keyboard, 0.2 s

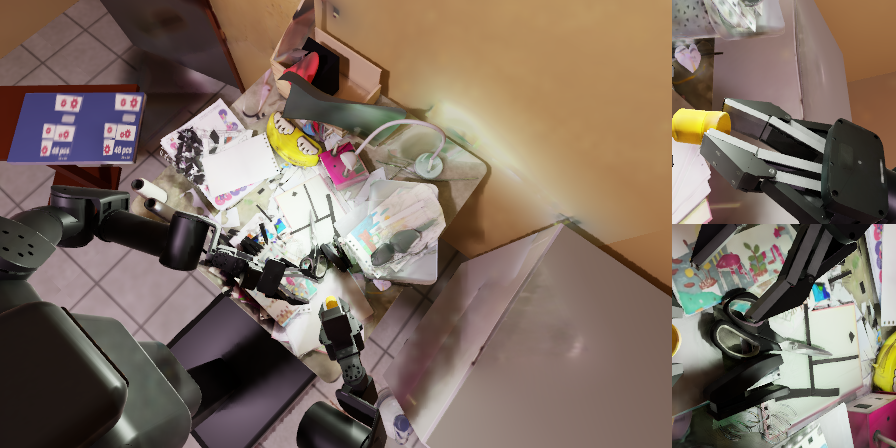R -7 773 17, -22 71 67, 95 -1 32, 27. L -65 781 57, 89 33 -31, -39 18 -90, 46. Camera 892, 0 96 27, 100 0 0

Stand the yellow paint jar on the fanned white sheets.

R> x27 L> d4 f4 s6 i3 e1 x1
